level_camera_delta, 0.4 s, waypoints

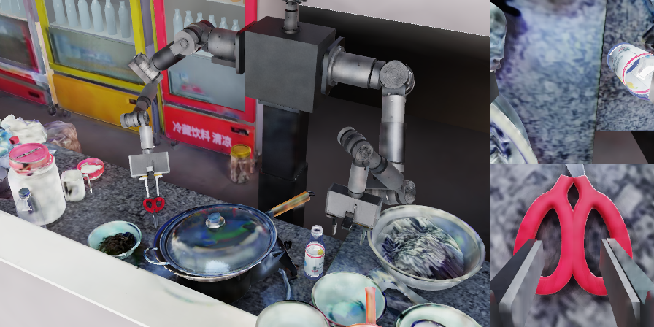R -363 1335 1744, 11 82 -56, -98 0 -20, 29. L 309 1124 1261, -3 100 -1, -89 -2 46, 80. Camera 1381, 0 56 83, 100 0 0

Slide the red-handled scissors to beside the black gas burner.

R500504498500501500500 L500500500500500500500
